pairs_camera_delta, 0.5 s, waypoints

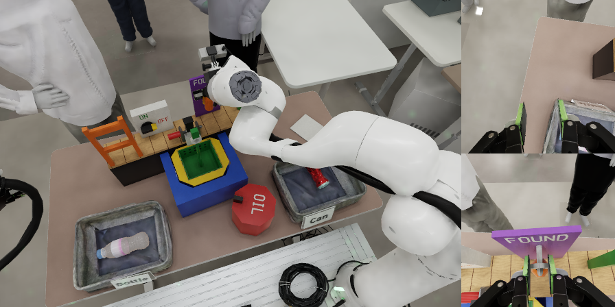R -72 -206 902, -31 -19 93, 92 -31 24, 26. L -553 111 690, -29 4 96, 84 -47 27, 42. Camera 988, 0 -50 -86

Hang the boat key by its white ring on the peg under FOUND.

R: position x=-3 y=-5 z=+6 rotation rx=+0.0 ry=+0.1 rz=-0.1 grip=-26 | L: position x=+0 y=+0 z=+0 grip=+1
